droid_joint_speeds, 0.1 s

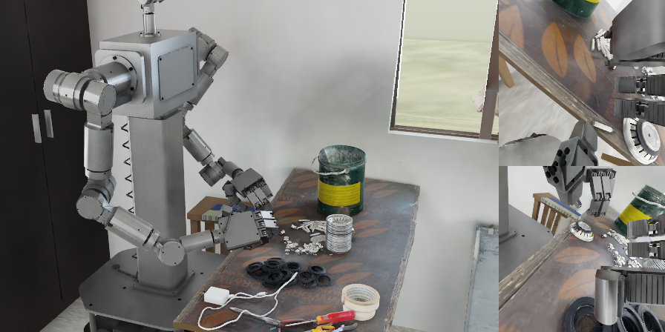R joints -100 94 -108 63 149 -45 61, 367 -99 102, -28 80 -53, -96 -21 19, 79, tips -59 -48 147, -82 -138 145, -59 -159 143, -5 -90 64. L joints -58 -111 -112 75 -99 -77 -11, 311 144 40, 20 5 -98, 92 -36 17, 38, tips -57 85 126, -62 128 121, -39 154 127, -11 105 33. Camera 951 -1673 926, -33 88 -34, 94 35 0

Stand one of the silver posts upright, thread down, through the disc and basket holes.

[0.00, 0.00, 0.00, 0.00, 0.00, 0.00, 0.00, 0.35, 0.000, 0.000, 0.000, 0.000, 0.000, 0.000, 0.000, 0.000, 0.000, 0.000, 0.000, 0.000, -0.39, 0.01, -0.16, -1.41, -0.69, -0.56, 1.25, 0.69, 0.000, 0.000, 0.000, 0.000, 0.000, 0.000, 0.000, 0.000, 0.000, 0.000, 0.000, 0.000]
